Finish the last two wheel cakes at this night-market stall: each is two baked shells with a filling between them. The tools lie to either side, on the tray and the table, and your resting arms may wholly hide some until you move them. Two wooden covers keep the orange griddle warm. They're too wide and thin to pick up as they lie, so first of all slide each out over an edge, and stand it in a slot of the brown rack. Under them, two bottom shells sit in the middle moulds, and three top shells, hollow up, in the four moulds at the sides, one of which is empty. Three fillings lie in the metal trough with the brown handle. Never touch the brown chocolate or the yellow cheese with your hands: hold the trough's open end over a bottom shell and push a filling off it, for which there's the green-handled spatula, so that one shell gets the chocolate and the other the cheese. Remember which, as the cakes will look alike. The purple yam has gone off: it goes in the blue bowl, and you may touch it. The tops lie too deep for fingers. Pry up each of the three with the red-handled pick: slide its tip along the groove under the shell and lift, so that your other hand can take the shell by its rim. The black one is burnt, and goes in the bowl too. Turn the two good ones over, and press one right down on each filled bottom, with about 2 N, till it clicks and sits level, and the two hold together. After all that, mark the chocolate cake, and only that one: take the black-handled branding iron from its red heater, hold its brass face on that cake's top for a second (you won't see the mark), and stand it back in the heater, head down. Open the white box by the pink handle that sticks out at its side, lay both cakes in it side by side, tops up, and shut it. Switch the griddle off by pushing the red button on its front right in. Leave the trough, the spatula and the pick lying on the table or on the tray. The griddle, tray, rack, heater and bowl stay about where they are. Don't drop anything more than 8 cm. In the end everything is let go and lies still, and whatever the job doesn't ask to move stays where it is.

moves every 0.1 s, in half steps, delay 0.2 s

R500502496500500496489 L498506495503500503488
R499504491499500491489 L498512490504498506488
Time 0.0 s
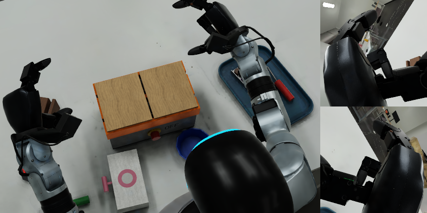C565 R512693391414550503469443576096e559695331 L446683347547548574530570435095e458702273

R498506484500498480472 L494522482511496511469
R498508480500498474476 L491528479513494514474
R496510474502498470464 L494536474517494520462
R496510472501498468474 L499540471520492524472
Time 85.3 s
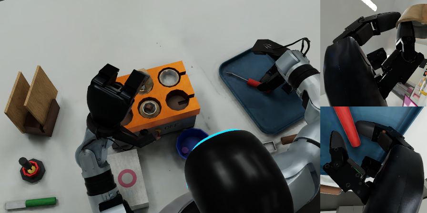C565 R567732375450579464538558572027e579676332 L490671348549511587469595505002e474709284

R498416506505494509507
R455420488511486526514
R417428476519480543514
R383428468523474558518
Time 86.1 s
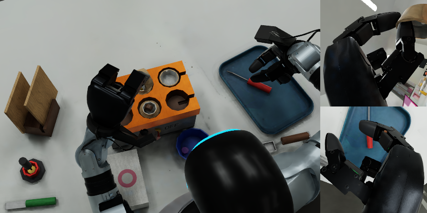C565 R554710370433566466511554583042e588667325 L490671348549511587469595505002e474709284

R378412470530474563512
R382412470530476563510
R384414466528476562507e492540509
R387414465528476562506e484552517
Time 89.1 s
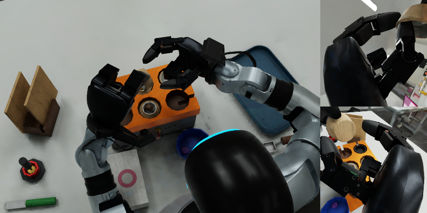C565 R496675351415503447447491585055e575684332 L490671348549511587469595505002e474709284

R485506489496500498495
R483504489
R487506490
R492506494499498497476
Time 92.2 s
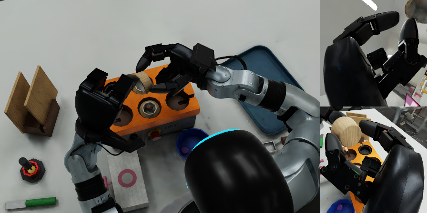C565 R492676348416504446446494584041e572685333 L483671345548512587468595505010e470708281

L496502494
L497506497
L497506497
L497506497
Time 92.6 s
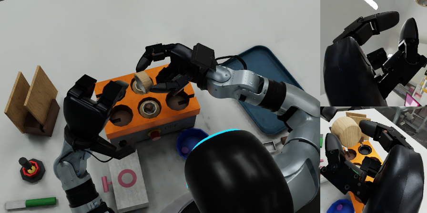C565 R492676348416504446446494584041e573685333 L479671342548511587468595505011e467708279

L499504497
hold
hold
hold
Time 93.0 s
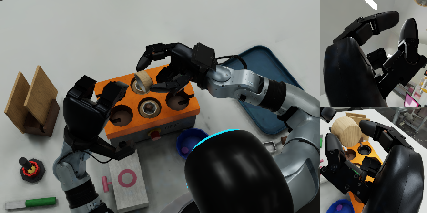C565 R492676349415504447447494584041e573685333 L479671342548512587469595505011e467708278

hold
R502508501509494495490
R506514500520488489490
R513526501540476478490
R517534501553468468490
R514540502559466462490
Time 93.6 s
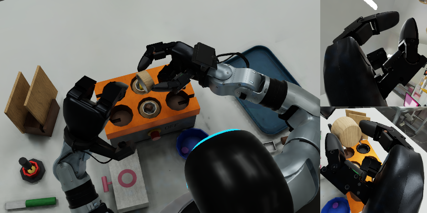C565 R493677349418511444443490581041e573684333 L479671342549512587469595505011e467708278

R513544501560466460490
R509546499561468458490
R507548499561470458490
R503548497562472457490
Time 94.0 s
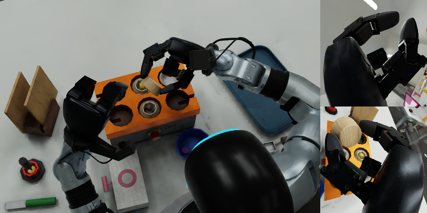C565 R496683349437547438424479562041e573678335 L479671342549512587469595505011e467708278

R499548497562474457490
R493548495563478455490
R490550493563480453490
R487550490563484453490
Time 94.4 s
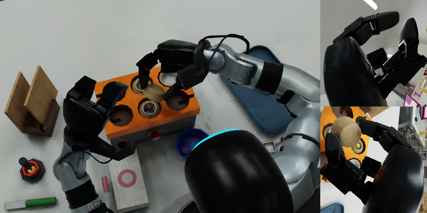C565 R496690348462580454410480539041e569673337 L479671342549512587469595505011e467708278

R484550491563486453490
R485542494553490462490
R489534500543494470490
R497520503525500482490
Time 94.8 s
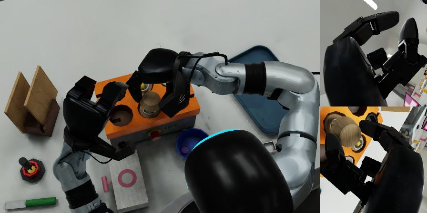C565 R493698346490598484403494522041e563669340 L479671342549512587469595505011e467708278

R500508504512500492490
R500500504505502498490
R498498504
R500498506
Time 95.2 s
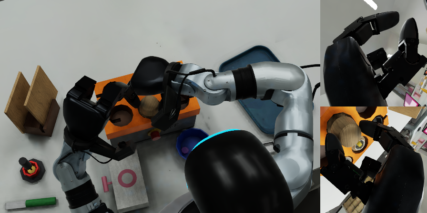C565 R492701345501600497402501520041e559667340 L479672342549512587469595505011e467708278

R498498504
R498498504
R498498504
hold
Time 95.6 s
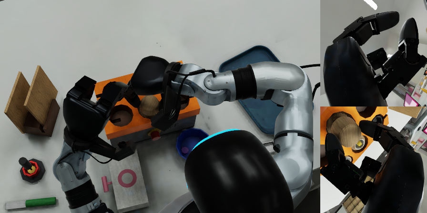C565 R492701345501600498402501520041e558667340 L479672342549512587469595505011e467708278

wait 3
R500504500
R500508500501500498490
R499514502
R499518502502500496490
R500520504
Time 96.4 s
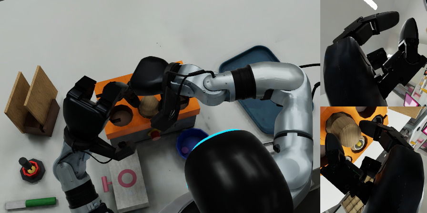C565 R492702345501600499402501519041e558667340 L479672342549512587469595505011e467708278

R501524503
R502518501
R502510501
R502504501500502500520
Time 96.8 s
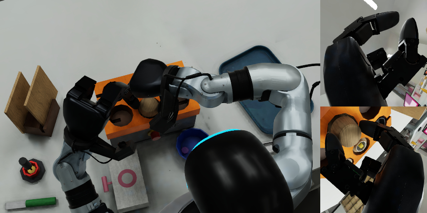C565 R492705346502600500402502519041e557668340 L479672342549512587469595505011e467708278

R503504499498502499520
R503504499498500499513
R502504501498500499510
R502504501498500499508
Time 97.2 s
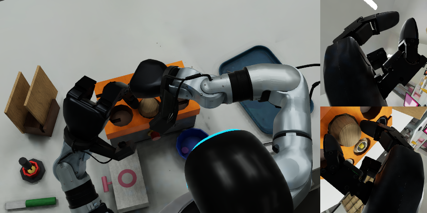C565 R492705346502600501402502520046e557669340 L479672342549512587469595505011e467708278

R503502499500500500506
R501502498500500500506
R500500500500500500505
R500500500500500500505
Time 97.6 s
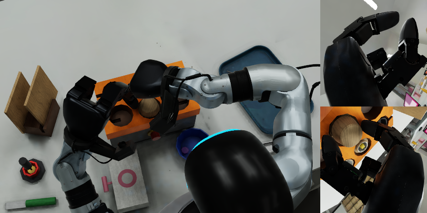C565 R492705346503600500402502520050e557668340 L479672342549512587469595505011e467708278

R500474500500500500505
R500446500500500500505
R499452497499500502505
R498474495497500501505
R497492497497500501505
R498492499
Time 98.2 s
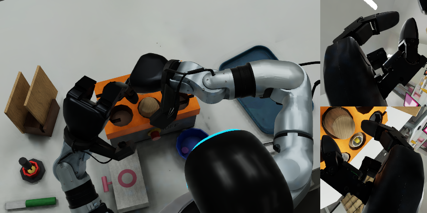C565 R492700346503600501402503520050e558666340 L479672342549512587469595505011e467708278

R496492498
R498492499
R498494499
hold
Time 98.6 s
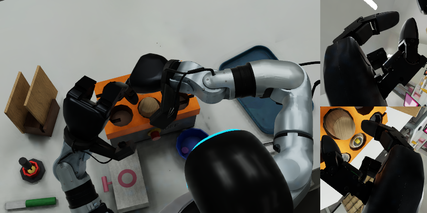C565 R492699346503600500402503520050e558665340 L479672342549512587469595505011e467708278

hold
hold
hold
R501502503500500500494
R500504504500500500494
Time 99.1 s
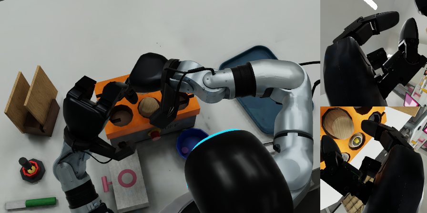C565 R492699346503600500402503520051e558665340 L479672342549512587469595505011e467708278

R502506510500500500475
R503508512500500500477
R505512515500500500466
R506516516501500498475
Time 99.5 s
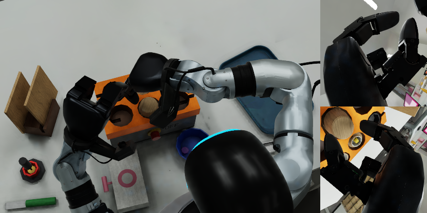C565 R492699346502600500402502520039e558665340 L479672342549512587469595505011e467708278

R505526513501500498478
R504536510501502498489
R506536507
R506530502
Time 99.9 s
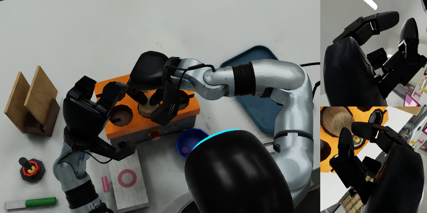C565 R493701348502600500402502520002e558666340 L479672342549512587469595505011e467708278

R506526500
R507528499
R506522500
R506522500
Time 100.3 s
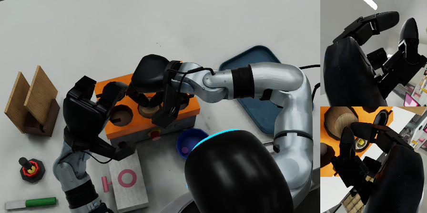C565 R493704349501600500402501520000e558668340 L479672342549512587469595505011e467708278

R507522499
R507522499
R507504499
R505488498
R505474498
R501462503
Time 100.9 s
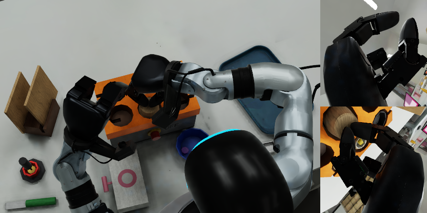C565 R493704349501600501402501520000e559668340 L479672342549512587469595505011e467708278

R499472502
R500488500
hold
hold
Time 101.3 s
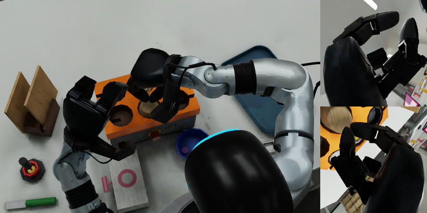C565 R493699349503600501402503520000e559665340 L479672342549512587469595505011e467708278

hold
R521500502498512504514
R541500500500524506508
R577502498495546511515
R598506494494562515514
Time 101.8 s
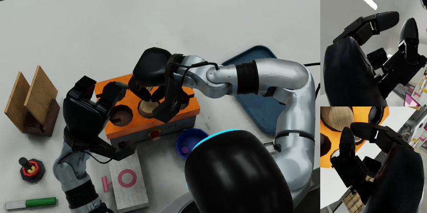C565 R495699350502600500403502524001e561665340 L479672342549512587469595505011e467708278

R611512499493572517521
R608516502493570517519
R605524514495570517522
R601528523495572517518
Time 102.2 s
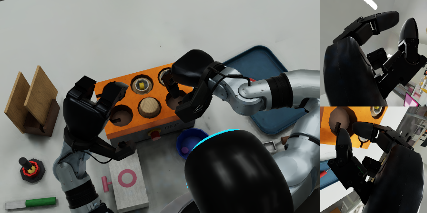C565 R513701350493600496420496560012e575667335 L479672342549512587469595505011e467708278

R598534535497572518517
R597536543497572516514
R596542551499572517511
R596544560499574517508
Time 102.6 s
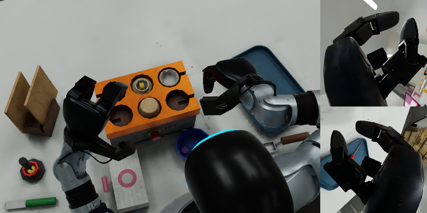C565 R532708354482598496455495589027e587673326 L479672342549512587469595505011e467708278

R598548561499576517507
R600550562497576516506
R603552559496576516506
R607554556494574515505e489556480
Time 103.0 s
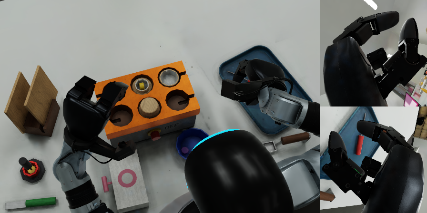C565 R549717363472596504500496600031e591682318 L479672342549512587469595505011e467708278

R591548543495560511505e487544486
R577536533498548504505
R549522517499526497505
R524512504499510497505
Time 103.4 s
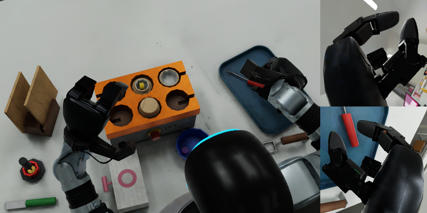C565 R564725373465593514541502591032e589690315 L479672342549512587469595505011e467708278

R511504500500502496505
R505502498
R506504496
R505506493
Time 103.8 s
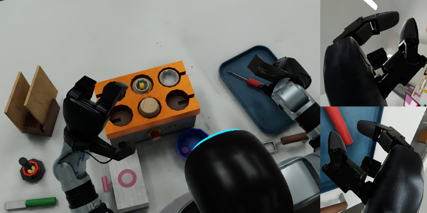C565 R567727375466592517548502587032e589692315 L479672342549512587469595505011e467708278

R504506495
R502504496
R502504496
hold
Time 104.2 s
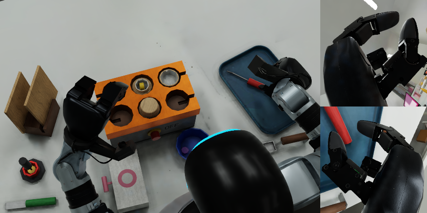C565 R568727374467593516549502587033e589692315 L479672342549512587469595505011e467708278

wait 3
R498506499
R496512498500502500500
R496524498500504500500
R497536497500506500500
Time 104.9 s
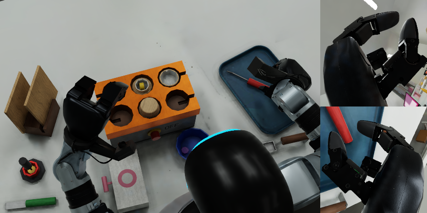C565 R568728374468593516548502588033e588692315 L479672342549512587469595505011e467708278

R498538499500504500496
R497536501
R499522502500502500468
R497510501500500500469
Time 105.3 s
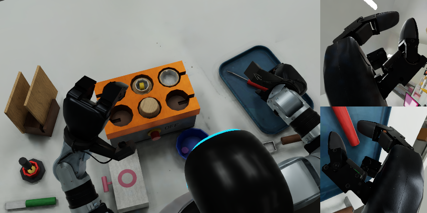C565 R567733373468593517550501587033e587695314 L479672342549512587469595505011e467708278

R496504500500500500480
R497502501500500500488
R497502501499500502488
R498502499497500501488
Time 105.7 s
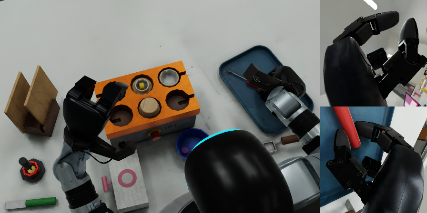C565 R567735374469593518550501586016e586696314 L479672342549512587469595505011e467708278

hold
hold
R498498499
R498492499
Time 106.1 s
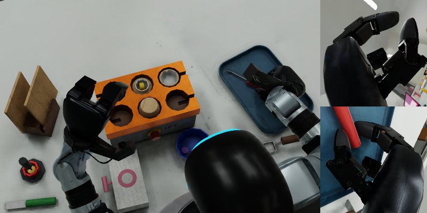C565 R567735374469593517550501586016e586696314 L479672342549512587469595505011e467708278

R498478499
R498462499
R497442501
R497430501
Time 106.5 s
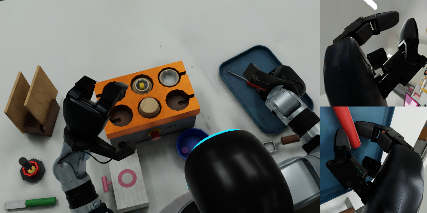C565 R567734373469594516550502586016e586695315 L479672342549512587469595505011e467708278

R497450501
R497476501
R497492501
R499492502
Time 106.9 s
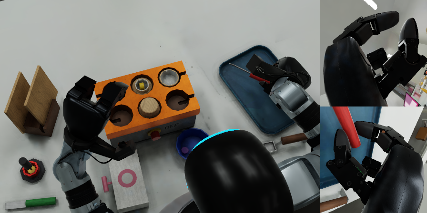C565 R567725373469594516550502586016e588692316 L479672342549512587469595505011e467708278

R499492502
R498494504
R499496502
hold
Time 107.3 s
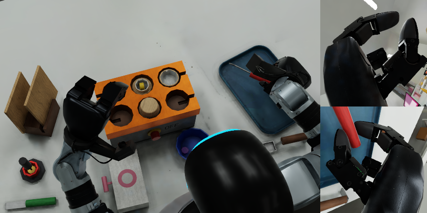C565 R567725373469594516550502586016e588692316 L479672342549512587469595505011e467708278

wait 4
R507488509493492497490 L504506510490500498506
R513478516485486494490 L511512520479498498506
R513464525469472487490 L523526538457498493509
R507462525455462483490 L535534552442498493508
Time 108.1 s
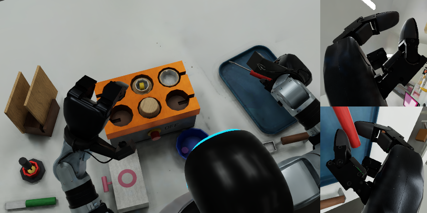C565 R568722375469594515548502588016e588688318 L479673343548515586468595501011e468708279

R489462515449458476490 L544544560434496496509
R470480498443458471490 L550546562432496502508
R448484489442458469490 L556554563432496506507
R438482487443458465490 L558562564430494512506
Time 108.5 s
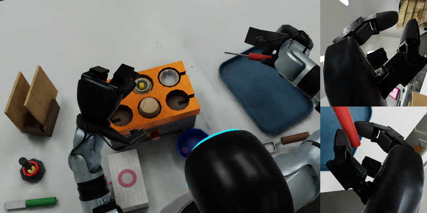C565 R563710381475596488525518595016e585671328 L485680352547543577471590467015e471708282

R434480487449460467490 L562572565430492516506
R434474492454464470490 L563578568429488518506
R447488493473480478490 L549566553443488517505
R457498493488494486490 L538552540457490514505
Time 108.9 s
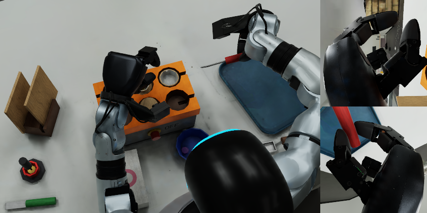C565 R547704379499589454501546589016e571664337 L496690363542573554468567433016e476705291

R480500496499502493490 L517528520478494510505
R490496502 L509510510491498507505
R501492507 L506498502500500504505
R500492506 L503494503501500503505
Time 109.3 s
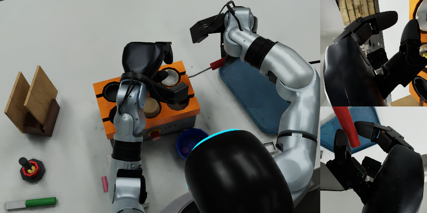C565 R540705377509583445498555583016e561663340 L501699369535587536468547417017e480702298

R500492506 L503492503503500503505
R501492507 L501492503503500503505
R502496505 L502494501503500503505
R501498503 L502496501502502501505
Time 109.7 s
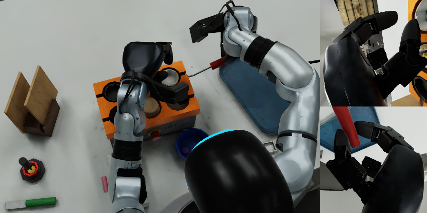C565 R540704377509583446498555584016e561663340 L501699369534587535468546417017e480701298

L502496501502502501505
L502496501500502500505
L500500500500500500505
L500500500500500500505
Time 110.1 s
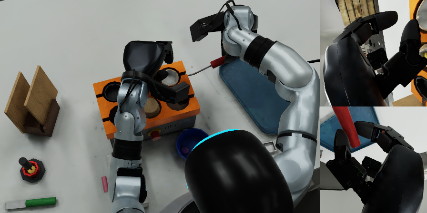C565 R540704378510584446499554584016e561662340 L501698369533587536467546418017e480701298

L500502500500500500505
L500502500500500500505
L500502500500500500505
R503502499500498500490 L500502500500500500505
R498502499 L500502500500500500505
R494502498 L500502500500500500505
R485506494 L500500500498500499505
R479506493 L500500500498500499505
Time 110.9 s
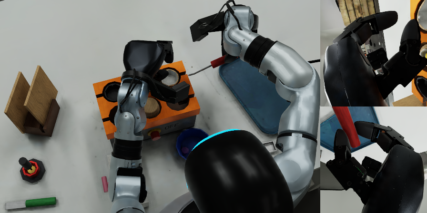C565 R540704378510584447499554584016e561662340 L501698369533587536467546418017e480701298

R475508492 L500500500500500500505
R475508492 L500500500500500500505
R473506491 L500500500500500500505
R472504490 L500500500500500500505
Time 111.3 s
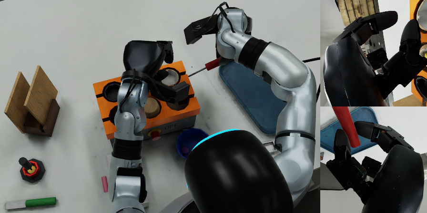C565 R536705376510584446499554584016e559663340 L501699369533588536467546418017e480701298

R479502493 L500500500500500500505
R483500495 L500500500500500500505
R484500496 L500500500500500500505
R484500496 L500500500500500500505
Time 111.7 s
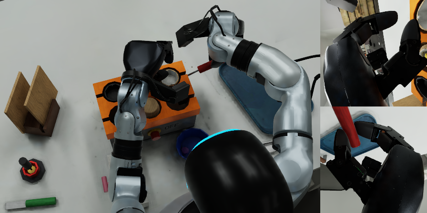C565 R532705375510584447498554584016e556663340 L501699369533588536467546418017e480701298

R489500495 L500498500500500500505
R494500498 L500500500500500500505
L500500500500500500505
R500500500498500506490 L500500500500500500505
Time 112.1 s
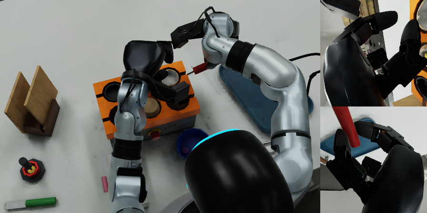C565 R529705374510584447498554584016e554664341 L501699369533588536467546418017e480701298

R503502499496500509490 L500500500500500500505
R504502500493498521490 L500500500500500500505
R506504500490498528490 L500500500500500500505
R504504500490498535490 L500500500500500500505
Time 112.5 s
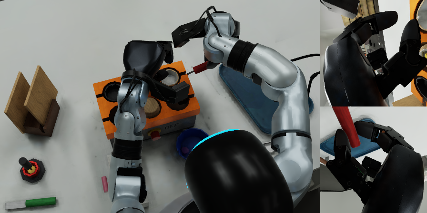C565 R530705375507584446497555584016e555664341 L501699369533588536467546418017e480701298

R501504498488498538490 L500500500500500500505
R496502498491498527490 L500500500500500500505
R493498497496496516490 L500500500500500500505
R494498498498498506490 L500500500500500500505
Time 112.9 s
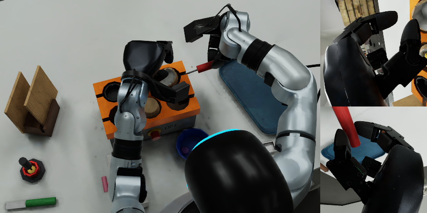C565 R532706375492581441488558581016e561666340 L501699369533588536467546418017e480701298

R497500497 L500500500500500500505
R497502497 L500500500500500500505
R497502497 L500500500500500500505
R497500497 L500500500500500500505
